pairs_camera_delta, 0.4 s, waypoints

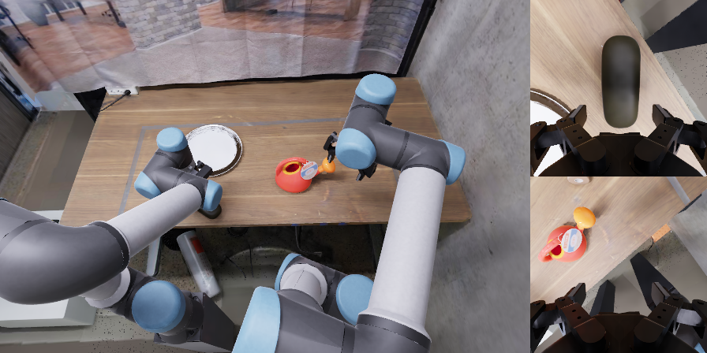R 223 -22 871, -1 54 84, 76 56 -34, 85. L -248 47 1091, 2 52 86, -58 70 -41, 85. Camera 1042, -2 -52 -86

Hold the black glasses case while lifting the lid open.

R: position x=+0 y=+0 z=+0 | L: position x=+0 y=+17 z=+25 rotation rx=-0.2 ry=-0.1 rz=+0.0
